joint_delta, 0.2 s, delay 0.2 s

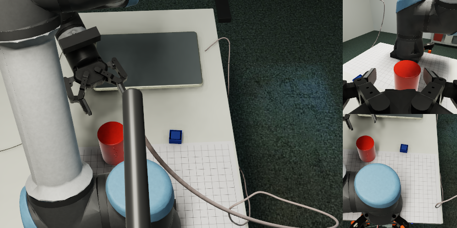R joints -174 -66 109 -63 -109 173, 267 82 129, -85 -42 -33, -45 90 0, 82. Camera -338 -38 918, 58 -3 -81, -5 -100 0

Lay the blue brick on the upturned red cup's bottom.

R230385574327518421473
